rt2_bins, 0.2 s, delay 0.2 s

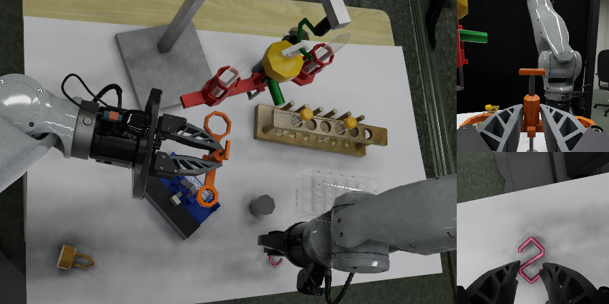R 195 -252 28, 0 0 -100, 19 98 0, 26. L 312 -65 232, -24 -97 8, -97 24 0, 16. Camera 149 203 924, 22 -38 -90, -10 -93 37

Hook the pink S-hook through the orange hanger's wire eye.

0 128 128 138 128 128 128 181 128 128 128 128 128 128 255
